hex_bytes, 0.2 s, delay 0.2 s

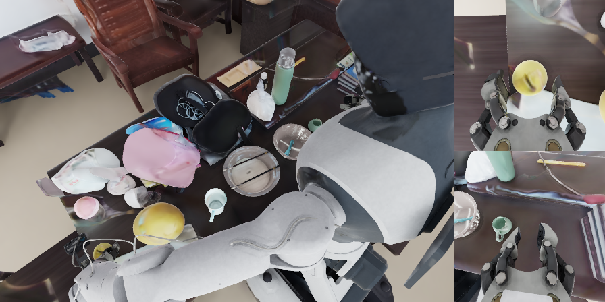R 536 849 743, -67 50 56, 64 0 77, 35. L -444 942 114, -38 82 43, 76 1 65, 91. Camera 982, 0 87 50, 100 0 0

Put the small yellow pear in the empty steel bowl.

800800800800800800B648017FC84780080080041B
